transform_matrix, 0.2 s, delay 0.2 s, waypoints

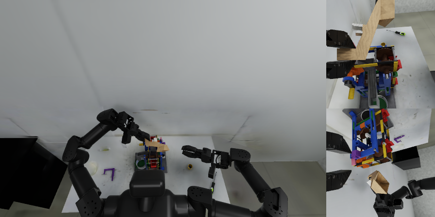R 319 -224 353, 38 88 -28, 22 21 95, 39. L 399 25 366, -1 -60 -80, 7 79 -60, 26. Camera -91 -56 1232, 67 -3 -74, -2 -100 2
right matrix: -0.899 0.219 0.379 0.319 0.423 0.209 0.882 -0.224 0.114 0.953 -0.280 0.353; gripper: 0.039
left matrix: -0.998 0.068 -0.010 0.399 0.060 0.794 -0.604 0.025 -0.033 -0.604 -0.797 0.366; gripper: 0.026

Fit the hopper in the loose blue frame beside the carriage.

right matrix: -0.976 0.024 0.215 0.341 0.208 0.377 0.902 -0.190 -0.060 0.926 -0.373 0.391; gripper: 0.040
left matrix: -0.997 0.070 -0.011 0.399 0.063 0.793 -0.606 0.025 -0.034 -0.605 -0.796 0.366; gripper: 0.000
